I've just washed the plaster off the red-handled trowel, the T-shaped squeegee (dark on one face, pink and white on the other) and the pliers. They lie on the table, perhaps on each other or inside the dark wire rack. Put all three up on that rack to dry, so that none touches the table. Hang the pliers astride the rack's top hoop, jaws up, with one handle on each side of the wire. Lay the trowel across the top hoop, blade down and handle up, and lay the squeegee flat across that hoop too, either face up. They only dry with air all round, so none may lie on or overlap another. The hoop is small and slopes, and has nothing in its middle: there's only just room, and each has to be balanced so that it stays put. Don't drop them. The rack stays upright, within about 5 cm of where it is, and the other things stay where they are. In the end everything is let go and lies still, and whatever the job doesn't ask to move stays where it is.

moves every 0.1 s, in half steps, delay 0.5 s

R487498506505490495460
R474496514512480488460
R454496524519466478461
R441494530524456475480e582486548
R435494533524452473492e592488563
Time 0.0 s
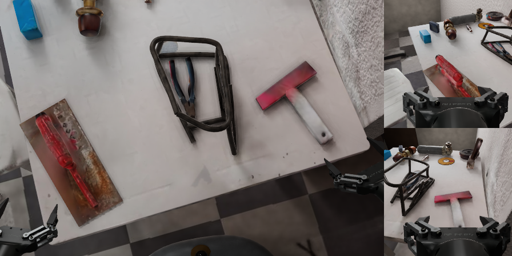C576 R577749303465560572590501543102e599707159 L415750277511561579599499487102e435698130

R437498533523452469500
R434496535522452471500
R434496535522450471500
R438500536523452469500
R438500538523452469500
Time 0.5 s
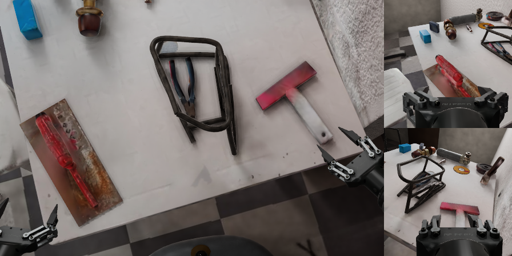C576 R568748308455555570574479564056e611706167 L415750277511561579599499487102e435698130

R436502537521452469500
R440502538521452467500
R440502538523452467500
R440504538523452467500
R440504538521454465500
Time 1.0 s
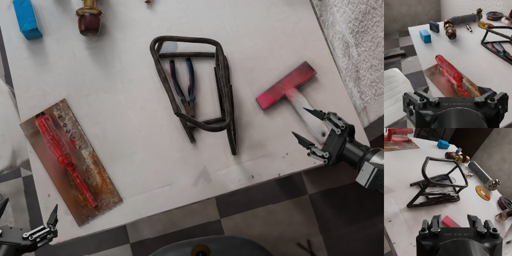C576 R554747316444556561537451579055e629704187 L415750277511561579599499487102e435698130

R442502542521454465500
R437498544523454467500
R435498545523456467500
R433500543523458465500
R433500543523458465500
